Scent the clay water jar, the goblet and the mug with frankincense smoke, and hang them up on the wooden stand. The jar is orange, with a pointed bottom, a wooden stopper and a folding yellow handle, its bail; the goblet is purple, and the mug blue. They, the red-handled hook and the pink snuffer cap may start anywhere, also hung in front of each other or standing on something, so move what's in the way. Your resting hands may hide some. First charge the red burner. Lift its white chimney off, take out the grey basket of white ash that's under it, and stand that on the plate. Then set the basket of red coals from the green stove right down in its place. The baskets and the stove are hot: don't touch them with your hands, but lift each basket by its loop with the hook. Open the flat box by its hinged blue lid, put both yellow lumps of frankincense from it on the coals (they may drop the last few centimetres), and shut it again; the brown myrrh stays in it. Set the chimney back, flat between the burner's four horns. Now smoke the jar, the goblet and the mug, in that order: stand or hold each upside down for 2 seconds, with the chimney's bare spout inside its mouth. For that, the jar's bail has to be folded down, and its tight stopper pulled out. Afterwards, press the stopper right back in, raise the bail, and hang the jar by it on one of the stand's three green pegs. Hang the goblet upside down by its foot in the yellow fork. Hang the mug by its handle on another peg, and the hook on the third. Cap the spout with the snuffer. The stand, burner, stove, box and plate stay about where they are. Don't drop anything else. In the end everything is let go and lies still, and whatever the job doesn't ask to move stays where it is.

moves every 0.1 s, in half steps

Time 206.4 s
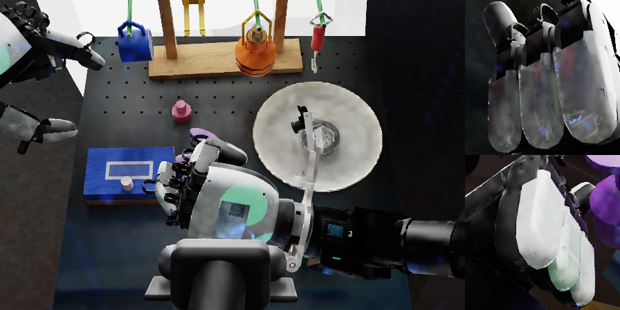C561 R489668335448562559583554516043 L456650353587547487538450577066

R524510490532496478490 L489534545463488489500
R522510491532496478490 L488536550463488489500
R522510491532498478490 L487538557466488489500
R522508491532498478490 L488540558464488488500
R522510488531496477490 L490546562464486488500
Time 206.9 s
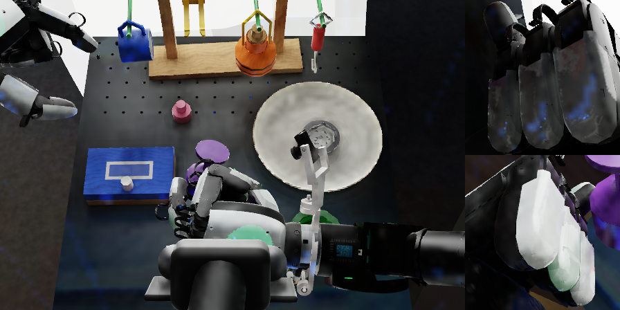C561 R493669332456551574589532531043 L452657364594530485523473593066

R524512490532496478490 L490548565466486489500
R524512493532496478490 L491550567466488486500
R522516491529496478490 L491552569467488488500
R517510494520498486490 L498542545480492495500
R515514496515498487490 L501542545480494495500
